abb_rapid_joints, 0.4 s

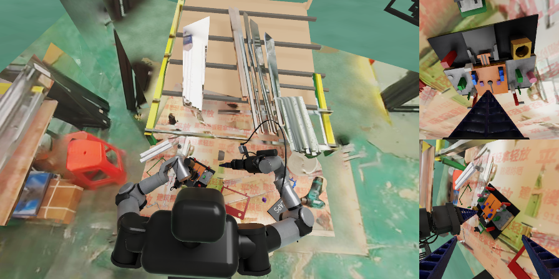R joints -28 -57 16 -103 -95 69 -73, 386 -144 226, 22 70 -68, 20 -71 -67, 102. L joints -42 30 -43 -102 40 87 -111, 372 53 97, 16 -13 -98, 62 79 -1, 0. Camera 10 -49 1379, 42 1 -91, 5 -100 1
T_ROB_R: MoveAbsJ [-27.8,-56.9,15.7,-102.7,-95.3,68.8,-73.5], vmax, fine, tool0;
T_ROB_R: g_MoveTo 102.5;
T_ROB_L: MoveAbsJ [-42.2,29.7,-43.4,-102.4,39.6,87.2,-111.1], vmax, fine, tool0;
T_ROB_L: g_MoveTo 0.0;

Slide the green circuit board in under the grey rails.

T_ROB_R: g_MoveTo 103.1;
T_ROB_L: MoveAbsJ [-38.9,30.8,-43.9,-108.1,38.9,92.7,-116.9], vmax, fine, tool0;
T_ROB_L: g_MoveTo 32.8;
